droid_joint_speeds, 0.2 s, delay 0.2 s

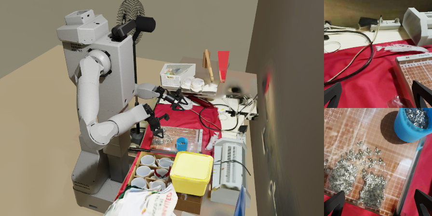R joints -56 -55 97 130 -101 -28 -57, 382 -69 140, 40 23 -89, 53 -85 1, 88. L joints -30 3 2 -126 5 27 1, 449 240 163, 93 -2 -36, 0 -100 4, 89. Camera 917 -1435 1336, -30 77 -56, 93 36 0

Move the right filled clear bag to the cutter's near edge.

[0.03, 0.02, 0.00, -0.04, 0.04, 0.00, 0.01, 0.00, 0.00, 0.00, 0.00, 0.00, 0.00, 0.00, 0.00, 0.01]
